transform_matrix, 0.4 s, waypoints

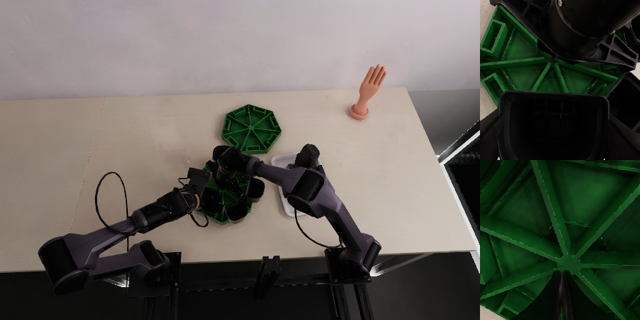R 272 109 53, 4 20 -98, -68 -71 -17, 0. L 189 147 152, 45 -25 -86, -39 -92 6, 74. Camera -178 41 1010, 50 0 -86, -1 -100 -1
right matrix: 0.729 -0.684 0.042 0.272 -0.677 -0.709 0.199 0.109 -0.106 -0.173 -0.979 0.053; gripper: 0.000
left matrix: 0.800 -0.393 0.452 0.189 -0.312 -0.918 -0.246 0.147 0.512 0.056 -0.857 0.152; gripper: 0.074

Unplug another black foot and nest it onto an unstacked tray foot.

right matrix: 0.599 -0.789 -0.135 0.279 -0.608 -0.558 0.565 0.032 -0.521 -0.257 -0.814 0.191; gripper: 0.038
left matrix: 0.696 -0.315 0.645 0.248 0.064 -0.868 -0.492 0.119 0.715 0.384 -0.584 0.174; gripper: 0.057
